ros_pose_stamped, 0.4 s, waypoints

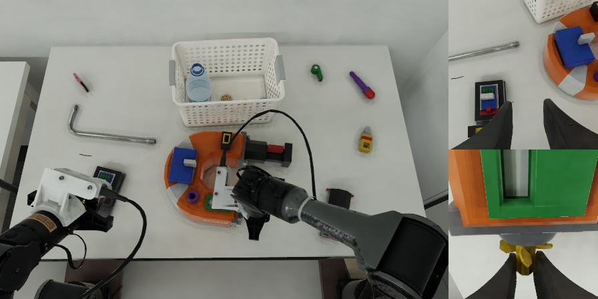R 184 -84 55, 6 -15 -99, 99 -14 8, 13. L 179 233 229, 63 -23 -74, -34 -94 0, 25. Camera 2 5 856, 39 -1 -92, -1 -100 1
right_pose: {position: {x: 0.1839, y: -0.0838, z: 0.0555}, orientation: {x: 0.755, y: 0.651, z: -0.026, w: 0.077}}
right_gripper: {position: 0.0131}
left_pose: {position: {x: 0.1789, y: 0.2331, z: 0.2287}, orientation: {x: 0.919, y: -0.158, z: 0.356, w: 0.064}}
left_gripper: {position: 0.0246}

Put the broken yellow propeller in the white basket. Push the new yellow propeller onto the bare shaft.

right_pose: {position: {x: 0.1856, y: -0.0716, z: 0.0557}, orientation: {x: 0.750, y: 0.657, z: -0.017, w: 0.074}}
right_gripper: {position: 0.0001}
left_pose: {position: {x: 0.1788, y: 0.2330, z: 0.2286}, orientation: {x: 0.919, y: -0.158, z: 0.356, w: 0.064}}
left_gripper: {position: 0.0257}
